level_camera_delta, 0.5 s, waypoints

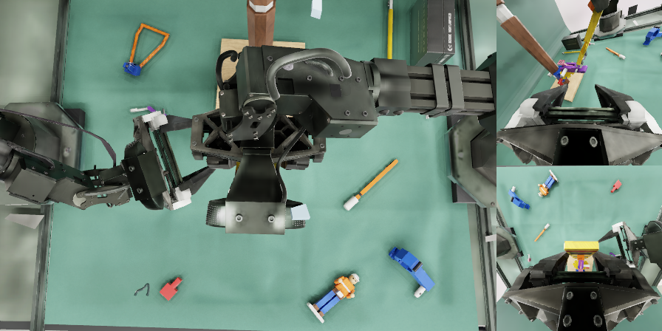R -2 529 100, 0 99 -14, -100 1 3, 54. L -84 637 146, 85 35 40, 28 34 -90, 62. Camera 795, -3 98 17, 100 3 0

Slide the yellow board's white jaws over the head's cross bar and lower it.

R500500500500500500487 L497511504501499503500
